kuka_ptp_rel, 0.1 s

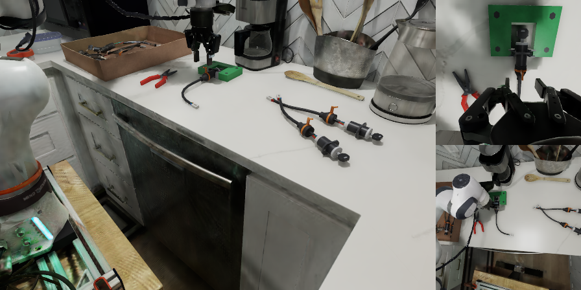R joints 72 62 -89 -95 62 93 149, 625 135 76, -2 0 -100, 16 -99 -1, 50. Camera 37 -607 392, 54 61 -58, 75 -67 -2

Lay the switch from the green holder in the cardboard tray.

PTP_REL {A1 -0.80, A2 0.43, A3 0.97, A4 0.47, A5 0.30, A6 0.35, A7 -0.03}
GRIP(50.6)
